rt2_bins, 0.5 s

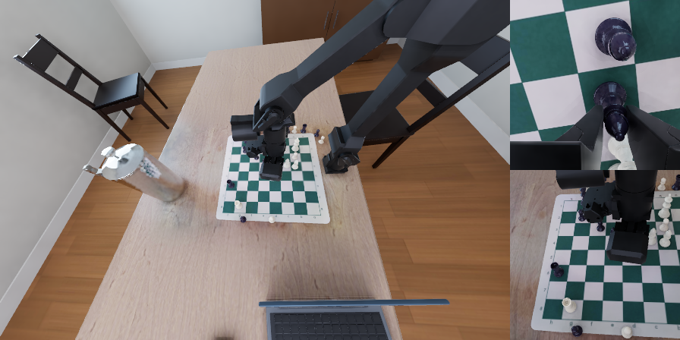R 202 -5 33, -4 -1 -100, -20 -98 2, 11. Camera 224 254 473, 10 -47 -88, -99 -2 -10

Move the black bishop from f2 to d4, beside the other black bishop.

0 127 128 128 127 127 128 173
